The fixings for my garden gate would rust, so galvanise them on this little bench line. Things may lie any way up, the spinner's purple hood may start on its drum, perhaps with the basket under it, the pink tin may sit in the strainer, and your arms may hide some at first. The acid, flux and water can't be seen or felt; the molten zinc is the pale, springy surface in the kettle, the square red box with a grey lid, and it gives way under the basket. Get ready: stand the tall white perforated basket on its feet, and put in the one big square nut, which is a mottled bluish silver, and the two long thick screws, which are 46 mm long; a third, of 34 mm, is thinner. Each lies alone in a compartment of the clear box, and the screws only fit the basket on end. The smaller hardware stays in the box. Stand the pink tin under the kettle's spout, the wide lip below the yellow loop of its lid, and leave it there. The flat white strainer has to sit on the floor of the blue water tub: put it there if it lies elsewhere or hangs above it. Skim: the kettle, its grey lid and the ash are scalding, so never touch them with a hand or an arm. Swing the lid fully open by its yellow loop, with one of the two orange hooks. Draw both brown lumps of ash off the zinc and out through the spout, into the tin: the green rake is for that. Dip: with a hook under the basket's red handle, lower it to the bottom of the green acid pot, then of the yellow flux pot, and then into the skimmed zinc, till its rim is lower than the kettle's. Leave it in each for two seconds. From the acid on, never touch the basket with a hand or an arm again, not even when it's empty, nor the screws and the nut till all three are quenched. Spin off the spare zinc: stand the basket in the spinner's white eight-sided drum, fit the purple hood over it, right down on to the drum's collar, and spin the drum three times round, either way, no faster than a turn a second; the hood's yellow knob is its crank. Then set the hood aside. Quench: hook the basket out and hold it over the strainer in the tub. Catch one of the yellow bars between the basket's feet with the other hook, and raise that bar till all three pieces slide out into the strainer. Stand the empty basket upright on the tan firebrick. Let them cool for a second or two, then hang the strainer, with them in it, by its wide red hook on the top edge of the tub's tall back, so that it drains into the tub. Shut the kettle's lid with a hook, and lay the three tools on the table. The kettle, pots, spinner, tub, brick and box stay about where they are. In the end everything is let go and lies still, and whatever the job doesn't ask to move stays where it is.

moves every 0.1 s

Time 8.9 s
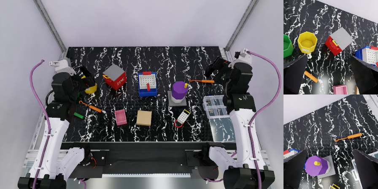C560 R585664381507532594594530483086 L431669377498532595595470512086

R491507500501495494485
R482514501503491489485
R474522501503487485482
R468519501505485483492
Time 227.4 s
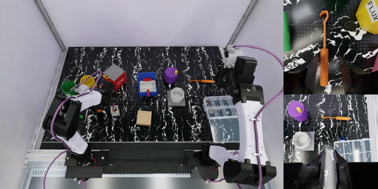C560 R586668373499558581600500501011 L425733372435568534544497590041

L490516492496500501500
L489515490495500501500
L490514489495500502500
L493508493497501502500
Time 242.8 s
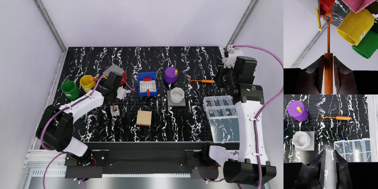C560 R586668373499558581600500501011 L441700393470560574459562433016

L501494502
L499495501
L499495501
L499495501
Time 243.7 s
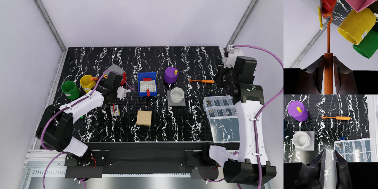C560 R586668373499558581600500501011 L440699394469559575459563434016

L500497500
L500497500
L501497501
L501498501
L501497501
L501497501
L501498501
L500498500
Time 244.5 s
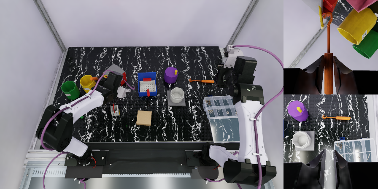C560 R586668373499558581600500501011 L440699394469558575460563434016

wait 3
L500493500502501499490
L500487500503501498490
L500485500504501497490
L500486499504501498490
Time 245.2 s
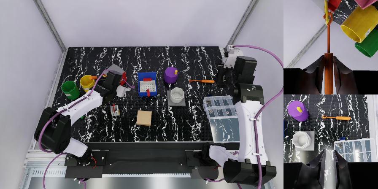C560 R586668373499558581600500501011 L440695394470556577461566436016

L499492497
L498497495
L498496495501501499490
L498495496501501499490
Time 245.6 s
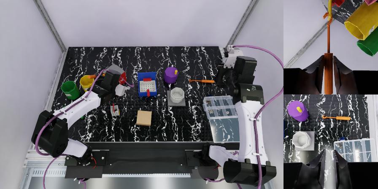C560 R586668373499558581600500501011 L440691393471554579462570439016

L500492498502501499490
L501489501502501498490
L502493501497502501490
L502495500493502504490
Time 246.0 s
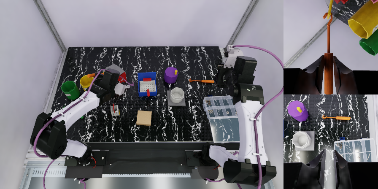C560 R586668373499558581600500501011 L440688393473553581463572441016

L504493502490503506490
L505494503487503508490
L508491507488503508490
L511489510490503507490
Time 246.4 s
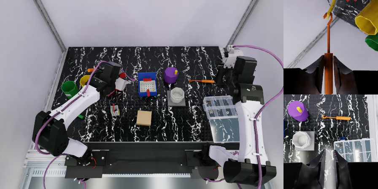C560 R586668373499558581600500501011 L442682395473555579462569439016

L513487513492502505490
L515484516495501504490
L517484520496500503490
L518485522498499503490
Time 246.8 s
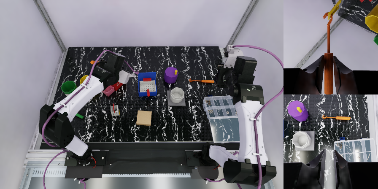C560 R586668373499558581600500501011 L447675401474557578460567437016

L519488523498499503490
L520490524499498502490
L521493525
L522494527501498502490
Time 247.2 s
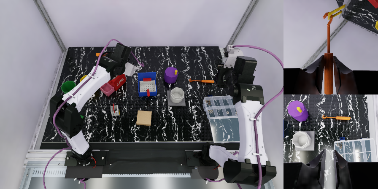C560 R586668373499558581600500501011 L454670410473558577460566436016

L522498527
L521500525
L517501520
L514503517
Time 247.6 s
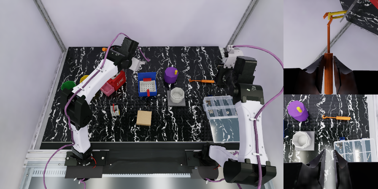C560 R586668373499558581600500501011 L460670417473558577459566436016

L512503514
L512504513
L510504512
L509504511
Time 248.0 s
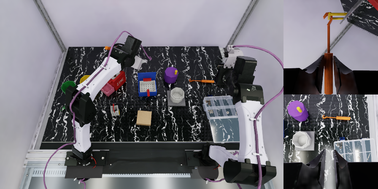C560 R586668373499558581600500501011 L463671420472558577459565436016

L509504510
L509504510
L510504511
L509504510
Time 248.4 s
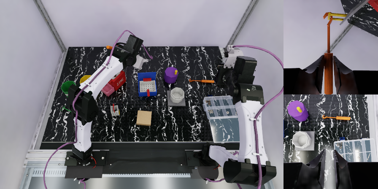C560 R586668373499558581600500501011 L464672422472558577459565436016

L507503508
L506502506502500499490
L505501505
L505501505
L505501505
L505501505
L505501505
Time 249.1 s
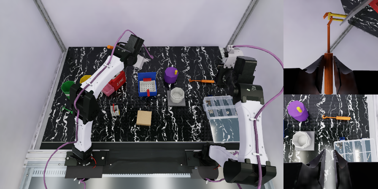C560 R586668373499558581600500501011 L465672423472558576459565436016

L504501504
L504500503
L504500503
L503500503
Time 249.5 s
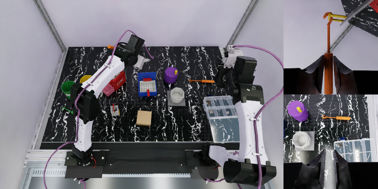C560 R586668373499558581600500501011 L465672423471558577459565436016

L503500503
L503499502
L502498501
L502498501
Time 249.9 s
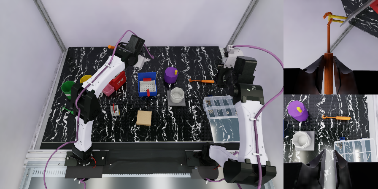C560 R586668373499558581600500501011 L465673424471557577459565436016

L501499500
L501499500
L501498500
hold
hold
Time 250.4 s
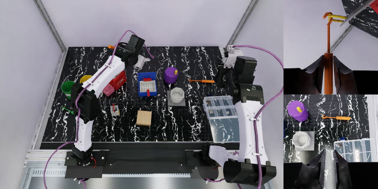C560 R586668373499558581600500501011 L466673424472557577460566437016

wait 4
L499506498498500502490
L499511497497500502490
L499514496496500503490
L498517496495500504490
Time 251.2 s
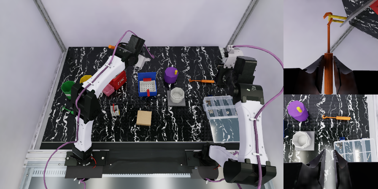C560 R586668373499558581600500501011 L466673424472557578460566437016

L497519494494500504490
L496518494494500504490
L495518491493500505490
L493515488493500505490
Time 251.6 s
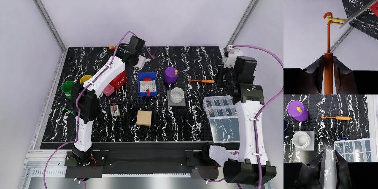C560 R586668373499558581600500501011 L466674425472556578460567437016

L493514487493500505490
L493512489493500505490
L493509490493500504490
L492508491494500504490
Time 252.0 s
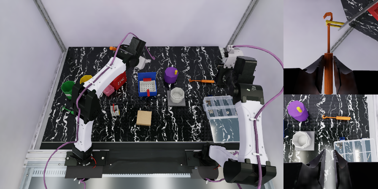C560 R586668373499558581600500501011 L467675424473556578460567437016

L492507491494500504490
L491508491494500504490
L492507491494500504490
L492507491494500504490
L492508491494500504490
L492507491494500504490
L492507491494500504490
L493507493494500504490
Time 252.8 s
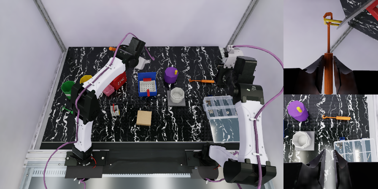C560 R586668373499558581600500501011 L466675423472557577459566437016

L495507494495500504490
L496507497496500503490
L498505498497500502490
L498503500
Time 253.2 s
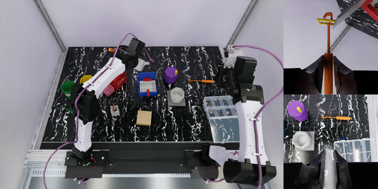C560 R586668373499558581600500501011 L465677422471559575458562434016

hold
hold
hold
L501500501
L501501501
L501500501
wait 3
L501500501
L501500501
hold
L499496498
L496493494499500500490
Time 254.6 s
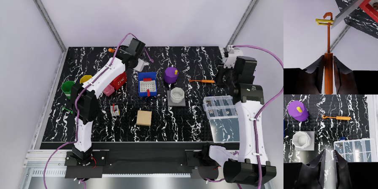C560 R586668373499558581600500501011 L465677421470560575457561434016

L495489492
L494486490
L493481489
L493478488
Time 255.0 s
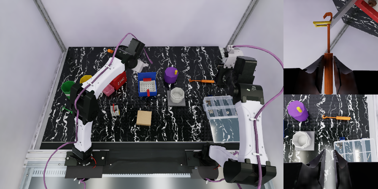C560 R586668373499558581600500501011 L464677420469562573456559432016

L495479491503500499490
L497482495504500498490
L498486498503500498490
L498488498503500499490
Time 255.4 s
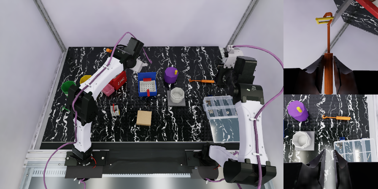C560 R586668373499558581600500501011 L463675418470562573456559432016

L498489498503500499490
L499489498503500499490
L498489499503500499490
L498490499503500499490
L498491499
L499494500
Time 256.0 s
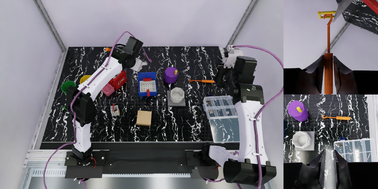C560 R586668373499558581600500501011 L463672418470561574457560433016

hold
L501503502
L501505501
L500505501
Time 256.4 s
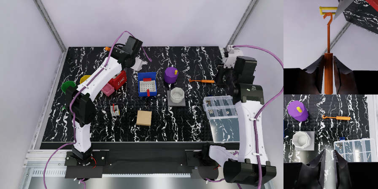C560 R586668373499558581600500501011 L463671418471560575457562434016

L500505501
L499505501
L499505500
L499505500
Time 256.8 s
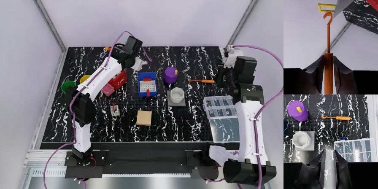C560 R586668373499558581600500501011 L463671418471559575457562434016

L500505500
L500504500
L500503501
L499503501
L500502501
L500502501
L500502501
L500502501
hold
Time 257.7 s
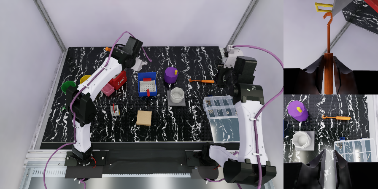C560 R586668373499558581600500501011 L463672418471560575457561434016

hold
hold
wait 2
L493493489499498499490
L487488478497497498490
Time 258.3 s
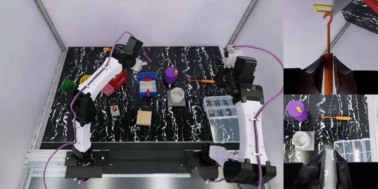C560 R586668373499558581600500501011 L462673418470560574457560433016

L488490463495496492490
L491491451495495486490
L495490451497495483490
L505498449496496479490
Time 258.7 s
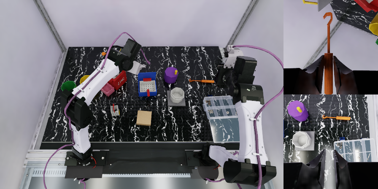C560 R586668373499558581600500501011 L460671408471565570464561429016

L513507451495495477490
L514513459494496479490
L518517459493496479490
L520517458493495477490
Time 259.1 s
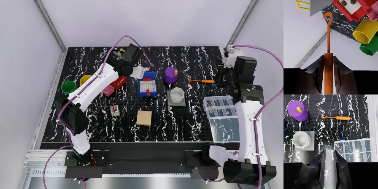C560 R586668373499558581600500501011 L464674398479571567476563426016

L518515459494495478490
L522515457493495478490
L524516457493495477490
L523516459492495478490
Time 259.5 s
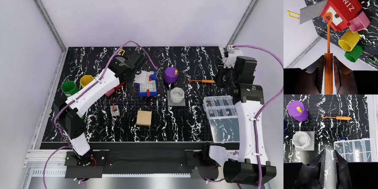C560 R586668373499558581600500501011 L471679388488577563489562422016

L528518460492495477490
L532516462493495475490
L532515466494495476490
L535515467495495475490
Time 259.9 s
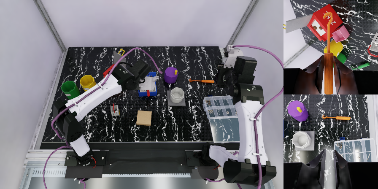C560 R586668373499558581600500501011 L478685379497581558500558419016

L538514469495495474490
L537512472495495474490
L540512472495495474490
L542512472495495473490
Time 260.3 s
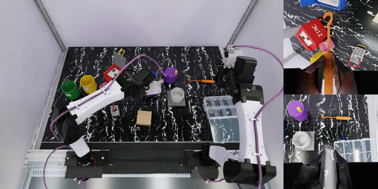C560 R586668373499558581600500501011 L488691371509583555514554417016

L542513472494496474490
L544514472494496474490
L545513475494496474490
L546513475494496474490
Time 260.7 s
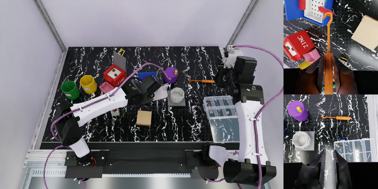C560 R586668373499558581600500501011 L499698365521583552525547415016

L548514475493496474490
L549515476493497474490
L550516477493497475490
L539511483494498480490
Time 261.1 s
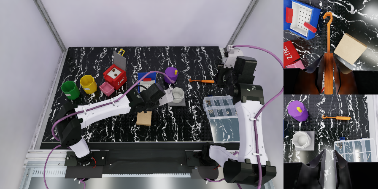C560 R586668373499558581600500501011 L510704359534580550535538415016

L541512484493498481490
L543515483493498481490
L547520480492498480490
L549524477491499480490
